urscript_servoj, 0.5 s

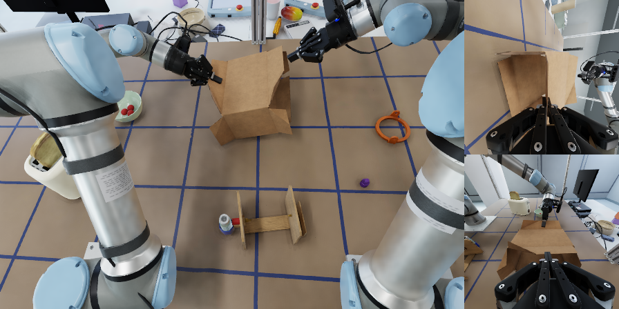R joints 83 -66 91 -104 -35 -103, 640 -101 233, 0 82 -57, 100 0 -1, 1. L joints -79 -128 -82 -101 33 42, 638 133 146, -19 -89 -41, -2 -42 91, 3. Camera 1 -2 775, 49 10 -87, 6 -100 -8
servoj([1.4480, -1.1556, 1.5828, -1.8235, -0.6142, -1.7908]) # right
rq_move(253) # right
servoj([-1.3803, -2.2342, -1.4345, -1.7624, 0.5766, 0.7417]) # left
rq_move(245) # left

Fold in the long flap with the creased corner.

servoj([1.5060, -1.1192, 1.5679, -1.9269, -0.6069, -1.6939]) # right
rq_move(254) # right
rq_move(255) # left
